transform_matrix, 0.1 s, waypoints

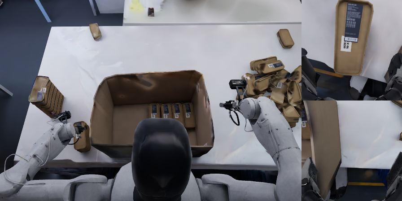R 399 -400 439, 49 0 -87, 1 -100 0, 119. L 356 479 164, 33 11 -94, 33 -94 0, 119. Camera -15 12 1351, 44 0 -90, -1 -100 0
right matrix: 0.870 0.005 0.493 0.399 0.005 -1.000 0.002 -0.400 0.493 0.001 -0.870 0.439; gripper: 0.119
left matrix: 0.883 0.331 0.334 0.356 0.310 -0.944 0.115 0.479 0.353 0.002 -0.936 0.164; gripper: 0.119

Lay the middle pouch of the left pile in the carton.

right matrix: 0.868 0.008 0.496 0.400 0.010 -1.000 -0.001 -0.399 0.496 0.006 -0.869 0.440; gripper: 0.120
left matrix: 0.918 0.208 0.339 0.352 0.198 -0.978 0.064 0.476 0.345 0.009 -0.939 0.112; gripper: 0.120
